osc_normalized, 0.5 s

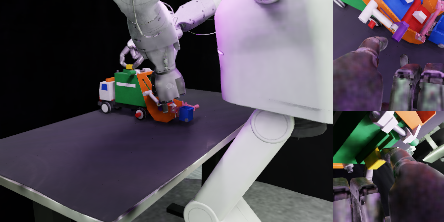R 553 12 195, -3 51 -86, -100 -4 1, 24, tips -39 -79 198, -35 -110 197, -18 -75 99, 1 -78 91, 19 -87 80. L 344 102 107, 55 -69 -47, -65 -2 -76, 34, tips -46 74 198, -43 117 198, -17 75 101, 3 76 93, 21 82 84. Camera -227 922 338, 54 -80 -26, -83 -56 0

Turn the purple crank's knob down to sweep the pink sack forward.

[0.000, 0.000, 0.000, 0.000, 0.000, 0.000, 0.99, 0.000, 0.000, 0.000, 0.000, 0.000, 0.000, 0.000, 0.000, 0.000, 0.000, 0.000, 0.000, 0.000, 0.000, 0.000, 0.020, -0.018, -0.018, 0.004, -0.016, 0.012, 0.23, 0.000, 0.000, 0.000, 0.000, 0.000, 0.000, 0.000, 0.000, 0.000, 0.000, 0.000, 0.000, 0.000, 0.000, 0.000]
